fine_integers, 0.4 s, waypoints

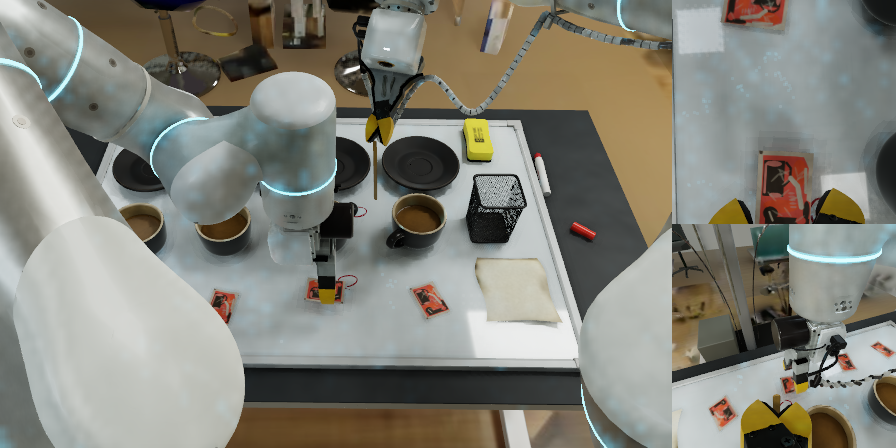R 704 -44 248, -72 24 -65, 35 94 -4, 4. L 588 35 43, 0 0 -100, 99 -14 0, 44. Camera 68 42 831, 64 -3 -77, -3 -100 1
70399,-4445,24839,-4249,-22445,-1372,436,58797,3483,4340,-23712,-20574,-18,4443

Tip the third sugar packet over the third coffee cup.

70338,-4421,24803,-4221,-22437,-1406,0,58797,3483,2740,-23758,-20522,-73,3392
